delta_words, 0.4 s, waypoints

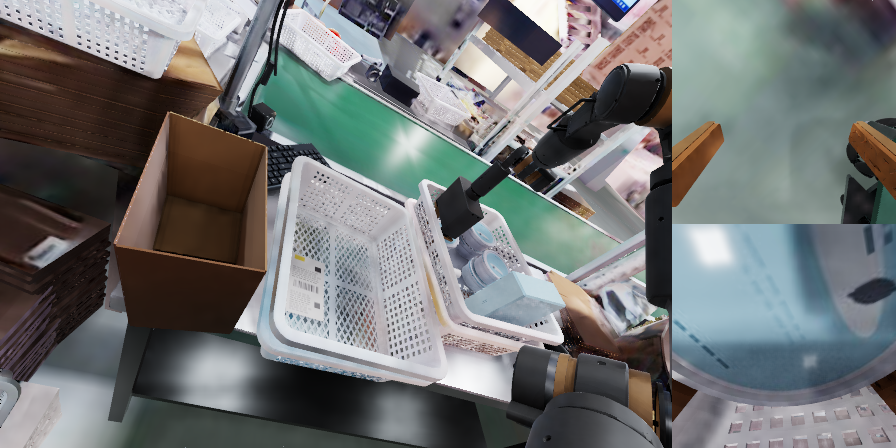R 521 411 618, 1 100 5, -12 5 -99, 72. L -291 910 -335, -13 98 16, 75 -1 66, 72. Base. Head -49 54. Camera 509, 33 60 73, 88 -48 0

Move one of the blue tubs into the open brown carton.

R right 1 away 1 close 13 L right 1 tipaway 0 B500500500 E501500
